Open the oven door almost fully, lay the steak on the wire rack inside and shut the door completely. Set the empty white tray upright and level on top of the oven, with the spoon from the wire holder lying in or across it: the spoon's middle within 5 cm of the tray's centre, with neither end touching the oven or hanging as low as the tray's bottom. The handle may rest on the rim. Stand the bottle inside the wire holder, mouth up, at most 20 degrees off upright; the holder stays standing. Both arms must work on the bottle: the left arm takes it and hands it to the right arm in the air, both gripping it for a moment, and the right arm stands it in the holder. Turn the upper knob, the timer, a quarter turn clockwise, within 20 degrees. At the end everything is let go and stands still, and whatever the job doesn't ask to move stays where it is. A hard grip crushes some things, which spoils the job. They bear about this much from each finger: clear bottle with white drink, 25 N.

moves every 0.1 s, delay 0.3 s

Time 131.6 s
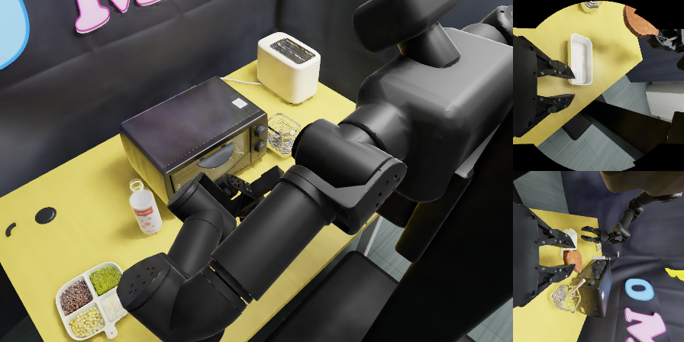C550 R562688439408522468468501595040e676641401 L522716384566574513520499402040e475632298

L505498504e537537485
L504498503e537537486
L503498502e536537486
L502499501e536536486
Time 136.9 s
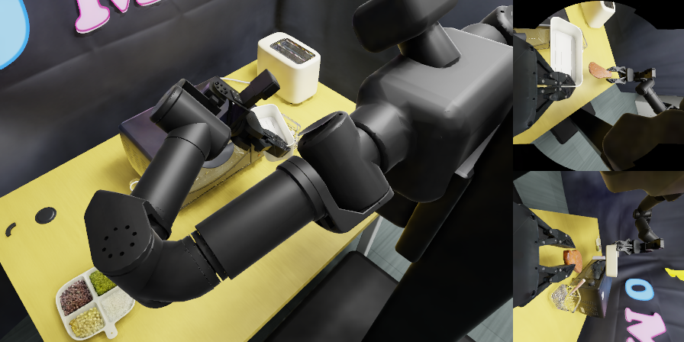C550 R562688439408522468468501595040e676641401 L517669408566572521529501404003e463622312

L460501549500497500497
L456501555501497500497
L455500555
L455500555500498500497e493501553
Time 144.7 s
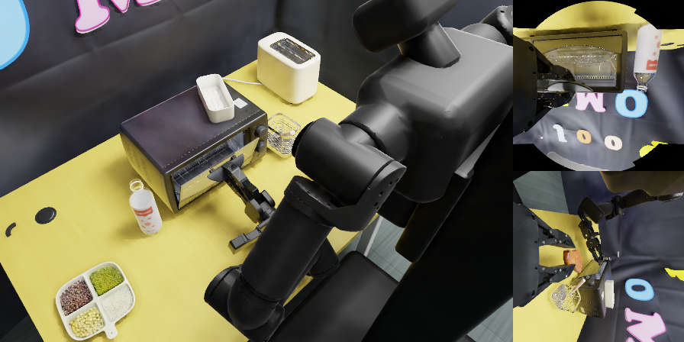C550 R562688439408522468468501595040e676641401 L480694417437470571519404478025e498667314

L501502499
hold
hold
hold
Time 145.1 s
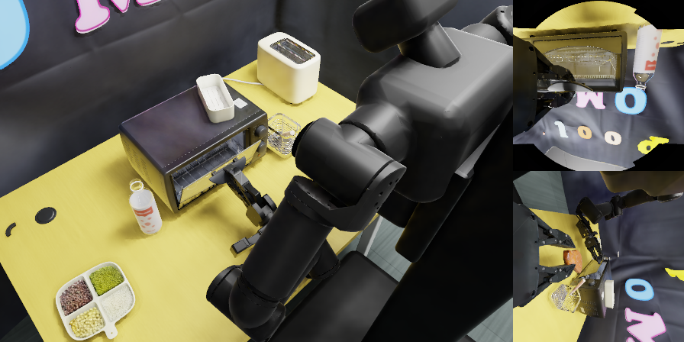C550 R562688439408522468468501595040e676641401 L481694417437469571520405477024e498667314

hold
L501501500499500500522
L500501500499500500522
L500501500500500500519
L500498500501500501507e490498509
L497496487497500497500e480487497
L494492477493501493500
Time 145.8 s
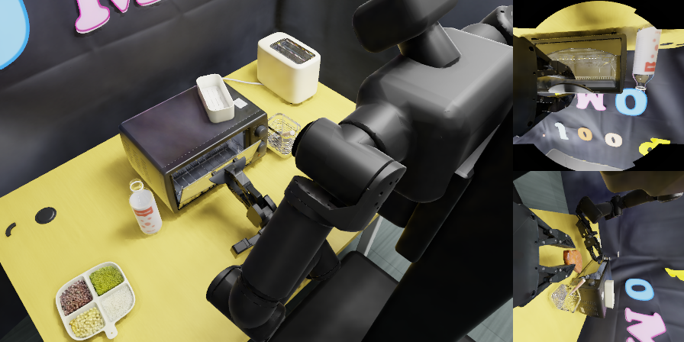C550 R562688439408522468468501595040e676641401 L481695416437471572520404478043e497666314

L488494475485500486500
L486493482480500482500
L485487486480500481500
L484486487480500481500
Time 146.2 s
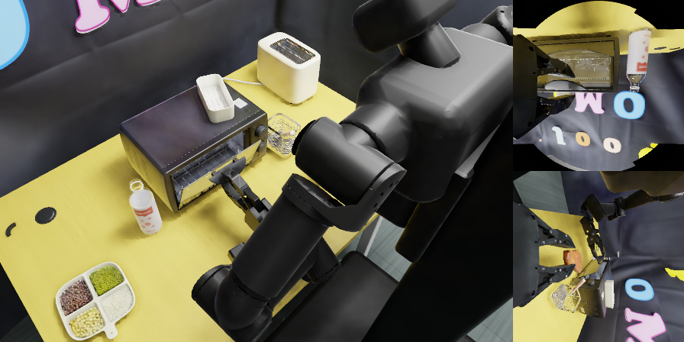C550 R562688439408522468468501595040e676641401 L477695408434492574506400494044e488657309

L483486487480500481500
L483485487480500482500
L482484488481500483500
L481484490481500483500
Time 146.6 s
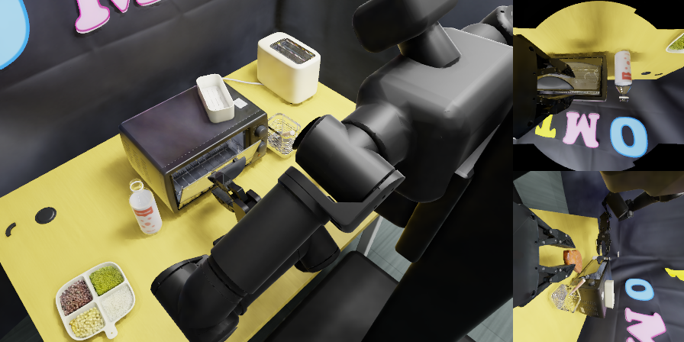C550 R562688439408522468468501595040e676641401 L471693403436530571480405522044e477642304

L480493501487500488500e497471488
L480506508490500491500e497489499
L482512511494500495500
L484514511496499498500
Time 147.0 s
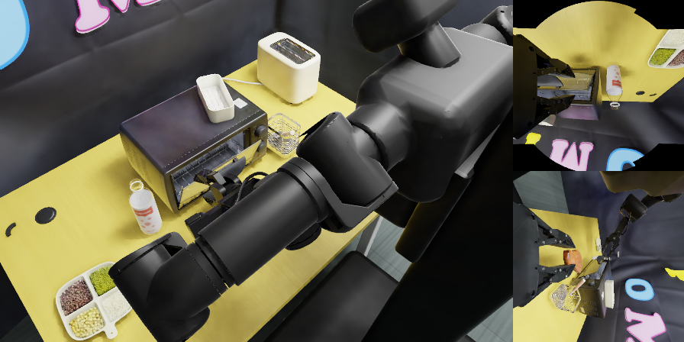C550 R562688439408522468468501595040e676641401 L464691400449563558458423547044e470626302

L496514503
L506515493
R488501497500502501490 L516521482
R476502494500503502490 L520525476
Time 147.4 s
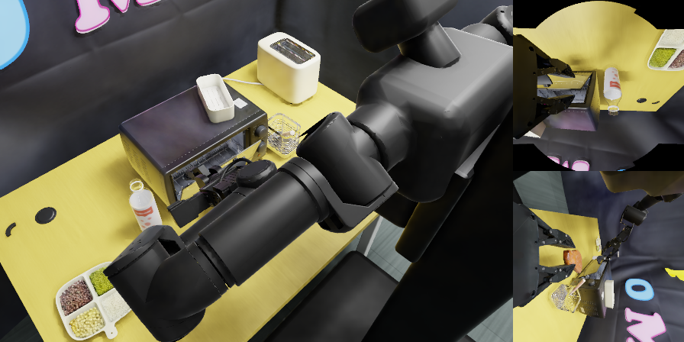C550 R562688439408522468468501595040e676642401 L460695403451567555455426550044e470625302

R463500491499504504490 L523530473
R457500491499504505490 L526536469498500498500e512508488
R455499490498504506490 L525541470e513511489
R455500490498505506490 L524542471498499499500
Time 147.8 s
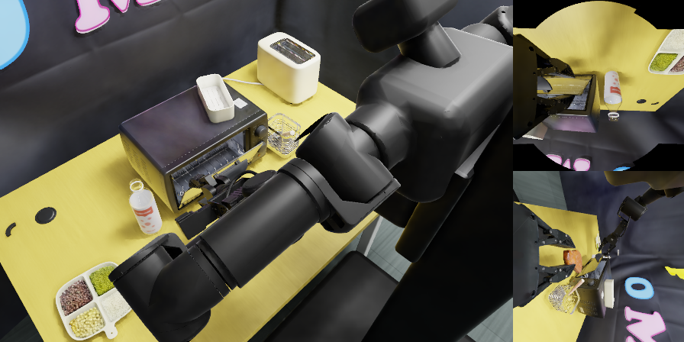C550 R554689437406521472472500596040e673646399 L465700398449564557457423548046e472628300

R455502490498505505490e482522505 L519542476499499500500
R455501489498504505490e483521510 L517543479499499499500
R466501490499502504490 L513538483
R474500492499502504490 L508530488e500509505
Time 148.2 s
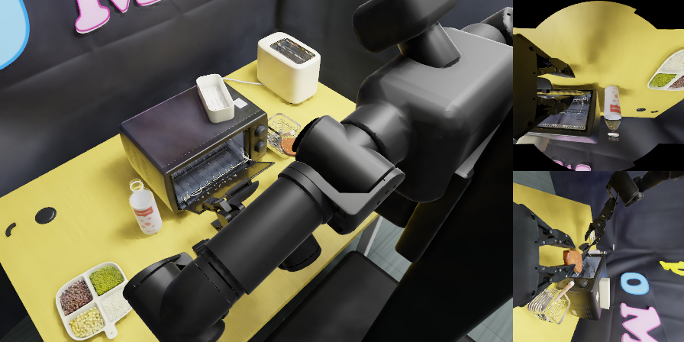C550 R536689434403513479479500598040e665655398 L472713390448562558459422547046e476632297

R486501497e495506507 L505518493e497504506
R495500499e502501509 L502508496
L501503498
L501502498
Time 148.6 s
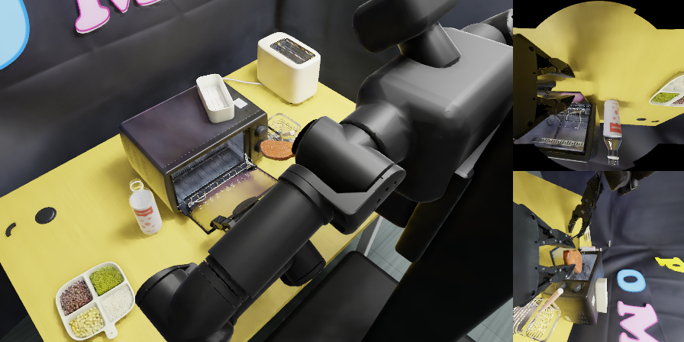C550 R525690431402508482482500598040e661660400 L475724386449564557458423548046e478636298

L501502498
L501502498
L501502498
L501502498
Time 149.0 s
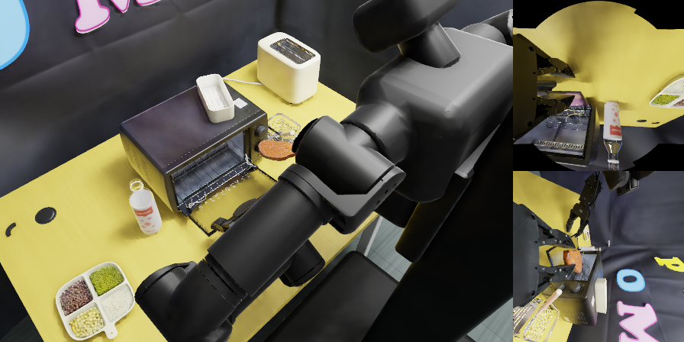C550 R525690431402508482482500598040e661660402 L475724386449564557457423548046e478636298

L501502498
hold
hold
hold
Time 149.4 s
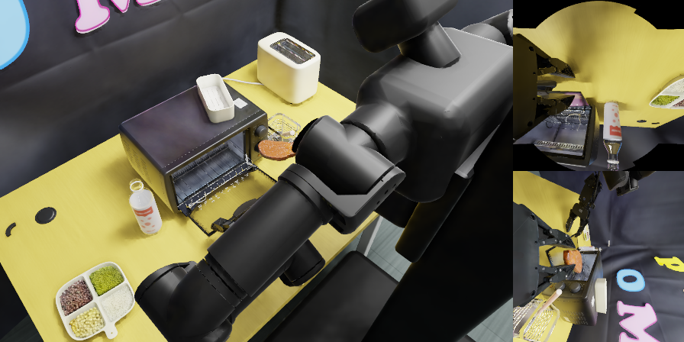C550 R525690431402508482482500598040e661661402 L475724386449564557457423548046e478636298

hold
R488504497500502500490
R477508494500504500490
R460513489500507500490e478517502
R450516487501509500490e470521505
R443516483501508500490
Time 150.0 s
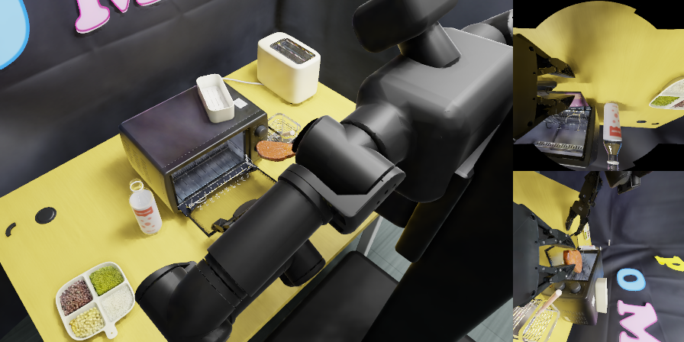C550 R521692430402509485485500599040e657663401 L476725386449564557457423548046e478636298

R439514486500509501490
R437510494500510501490e449523502
R436508500500510501490e448521510
R437503505501510501490
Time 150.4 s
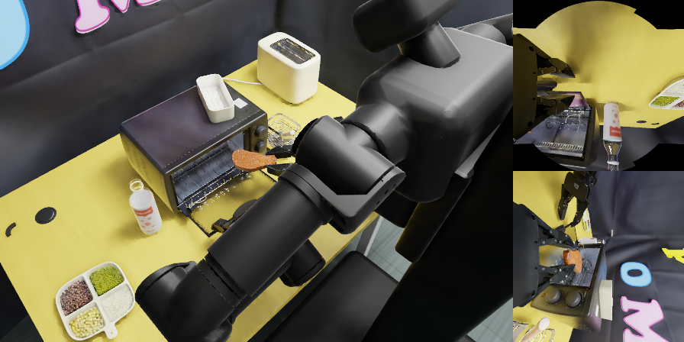C550 R500699426400509499499498600040e643671401 L476725386449564557457423548046e478636298

R438501507500510501490
R452506507500507501490e457511534
R465511505501503500490e466508536
R482514502
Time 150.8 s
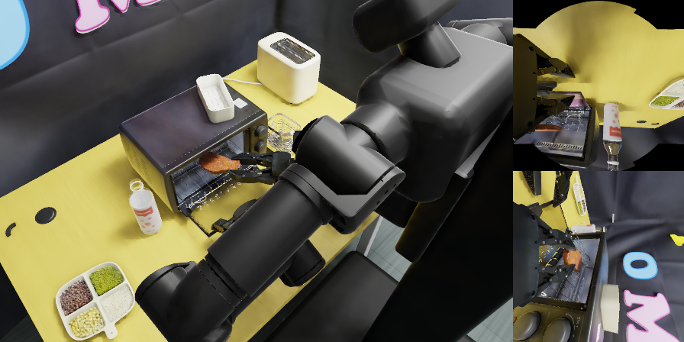C550 R474703429402509518518499598040e622678405 L476725386449564557457423548046e478636298

R491512500
R497508500e495501512
R499503500e498501510
hold
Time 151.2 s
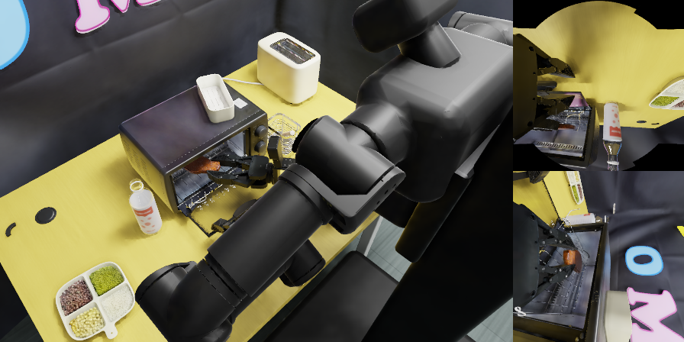C550 R467708430402509519519499598040e613680413 L476725386449564557457423548046e478636298

hold
hold
hold
R499500499500500500520
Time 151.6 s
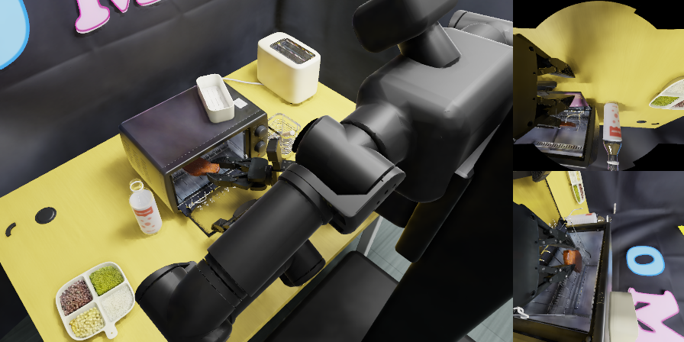C550 R467709430402509519519499598041e612680415 L476725386449564557457423548046e478636298

R499500500500500500520
R499499500500500500518e499500516
R500500500500500500508e500500521
R513498496
R526497494
R546497492e545496516
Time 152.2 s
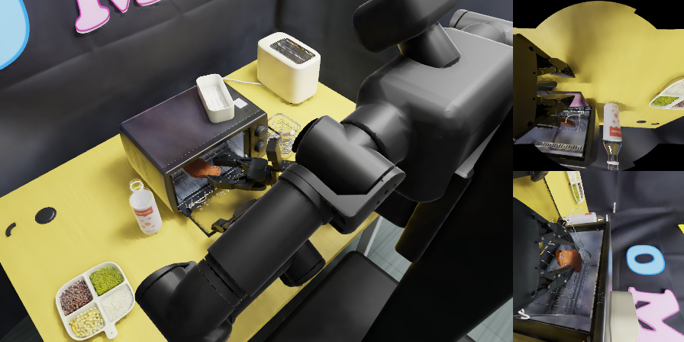C550 R467708430402509519519498598059e616680418 L476725386449564557457423548046e478636298

R558494490498500498500e556491518
R563489489498499496500
R564485490497499495500
R566486495496498496500 L494491507502500502500
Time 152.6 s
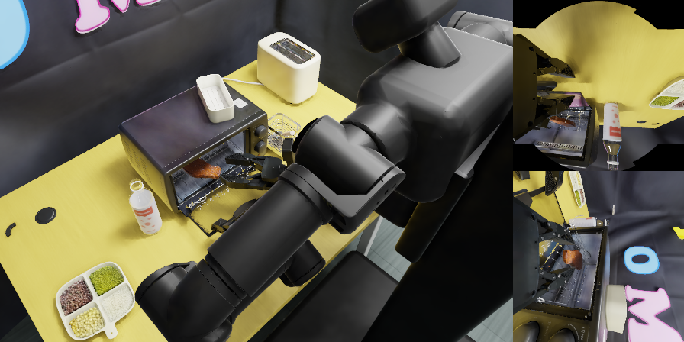C550 R482705428402509519519498598059e628678422 L476725386449564557457423548046e478636298

R567490499497498496500 L488482514504500504500
R567497504498498496500 L485467520509501507500
R567500506498497497500e551456522 L485457519513501510500
R568504509498497497500e545451525 L488454516515500513500
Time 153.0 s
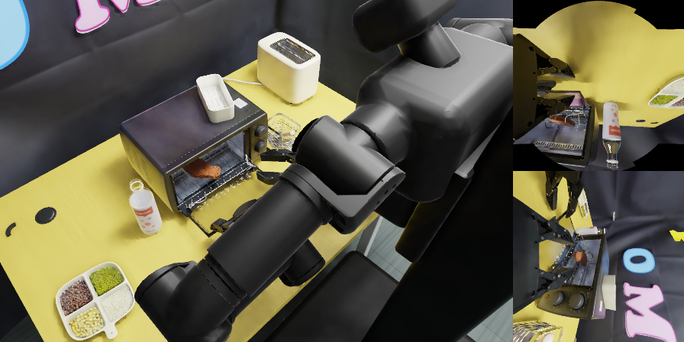C550 R510698426402514516516499599059e654666429 L473721388446560559460420545045e477636298

R569505509498497497500 L486448518518500515500
R565505510498497497500 L484451522519500516500
R560507510498497497500 L482456523519500516500
R545507509499499497500 L481463525519500516500e498510510
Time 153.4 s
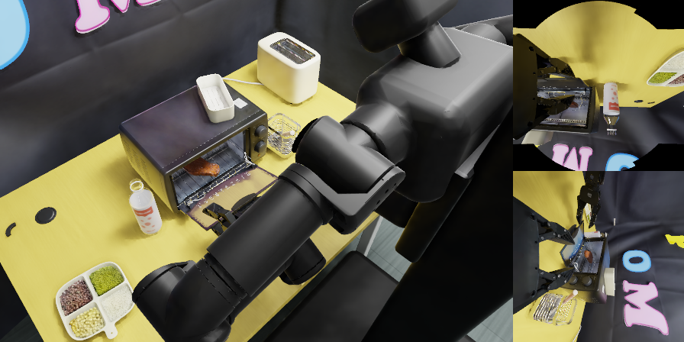C550 R536696429401514510510500600059e670649438 L468705393438538568475408529046e477636298

R533508508499500496500 L480468525519501516500e497513513
R517505506498501498500 L478475526518501516500
R508506506499502498500e502496501 L478480525517500516500
R503504506499502498500 L482486521512500511500
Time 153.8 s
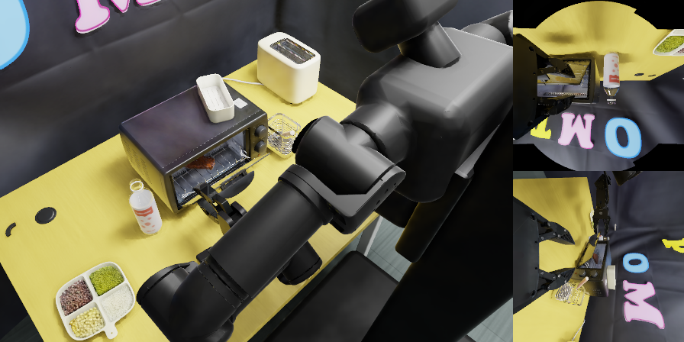C550 R550696430401515506506499600059e675638445 L462693401434511574493401508046e478639300

R502504506498502498500 L486490516507500506500
R501503505498502499500 L489492512504500503500
R501503505 L491493510503500502500
R501502504 L495494507
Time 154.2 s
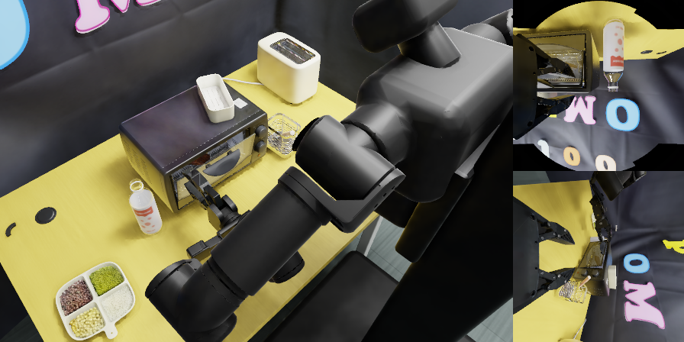C550 R552697431402517506506500600059e676636446 L455689408434489574508401492046e478645305

R501502502 L498494504
L499495503
L499495503
L499495503
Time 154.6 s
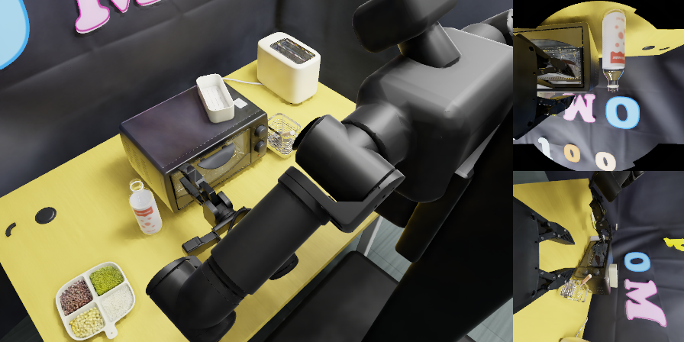C550 R552698432402517507507500600059e676635447 L454689410434487574509401491046e478645306

L499495503
L500496502
L500498501
L500498501
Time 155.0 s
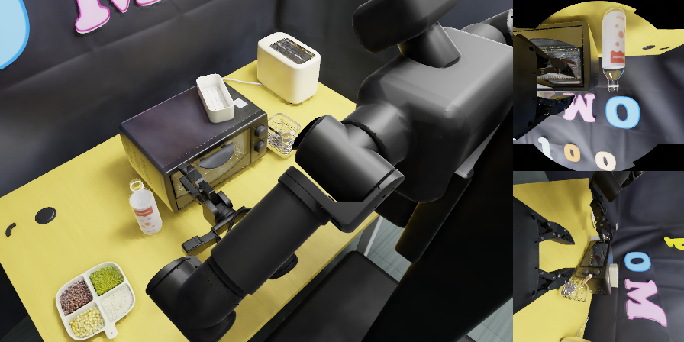C550 R552698432402517507507501600059e676635447 L453688410434487574509401491046e478646306

L510500492
L520501482499501501500
L535505487490507506500
L545504496483513511500
L544501508480516512500
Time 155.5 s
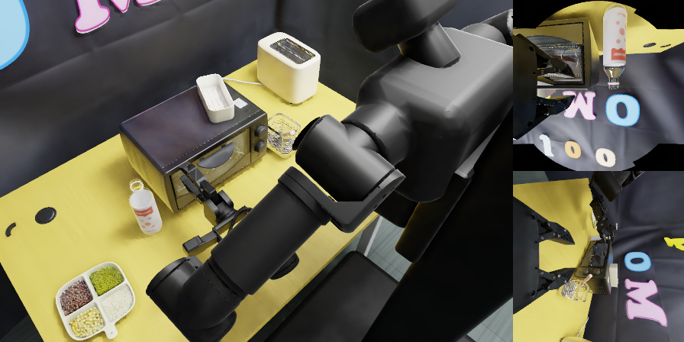C550 R552698432402517507507501600059e676635447 L459687407436486575512401492045e478645305

L539499515479516513500
L535496519479516514500
L535497519479516514500
L535498519478517515500
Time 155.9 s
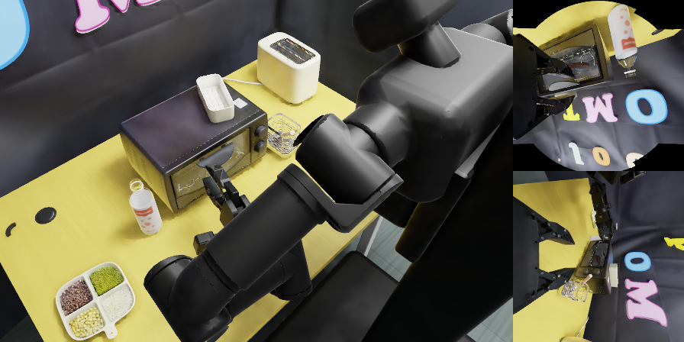C550 R552698432402517507507501600059e676635447 L473686411453496588529405512045e475641306

L536498520478518517500
L533496519478517517500
L531493520480516515500
L531492522480515515500
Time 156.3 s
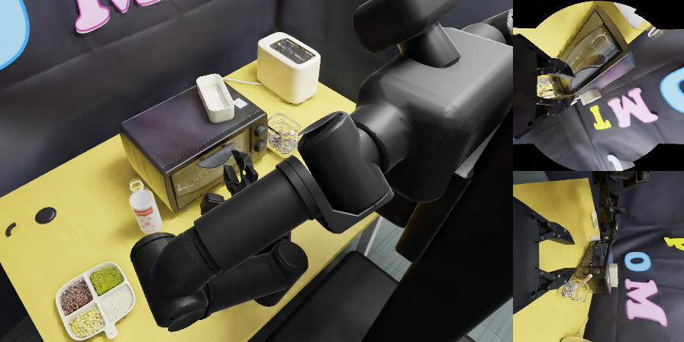C550 R552698432402517507507501600059e676635447 L491686420476520595555422530045e468632309

L531493524480514515500
L532493527481513515500
L534494530480513515500
L536497532479513515500
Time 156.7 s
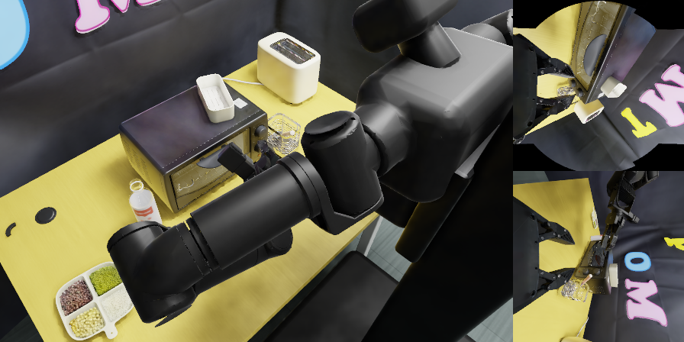C550 R552698432402517507507501600059e676635447 L502686427488544589574444538045e464625314

L537498534480512515500
L536501534480511515500
L534504534480510515500
L525502528485508512500
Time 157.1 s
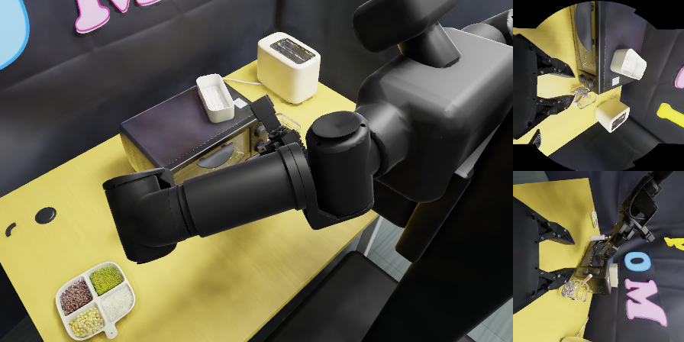C550 R552698432402517507507501600059e676635447 L517689439489572568590478538045e460623345

L518501522490505509500e519478559
L506502511495502505500e511484530
L500500504
L498503498
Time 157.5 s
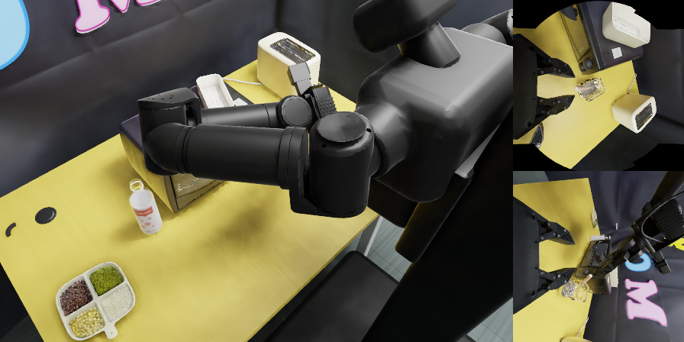C550 R552698432402517507507501600059e676635447 L527690448484582554595498532045e462619371

L499503498
L499503498
L499503498
L499502499
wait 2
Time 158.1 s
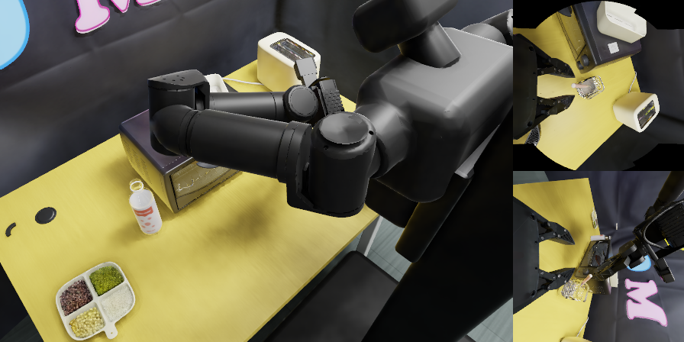C550 R552698432402517507507501600059e676635447 L527690449482582554595500531045e464617377

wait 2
L498511506
L496521513
L495526515
L495526516500501500500e506503509
L496521512e505500509
L496514510
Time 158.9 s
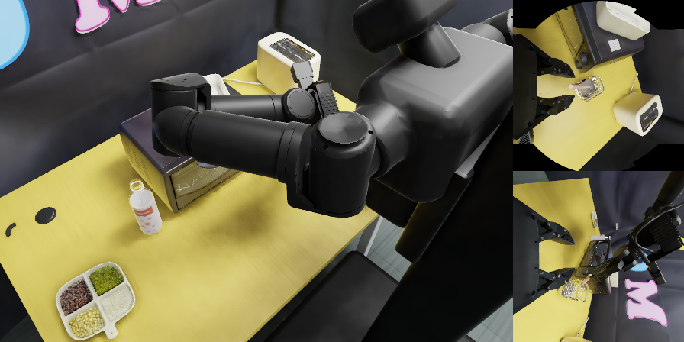C550 R552698432402517507507501600059e676635447 L525696453482582554595500531045e465618378

L499506506
L500501502
hold
hold
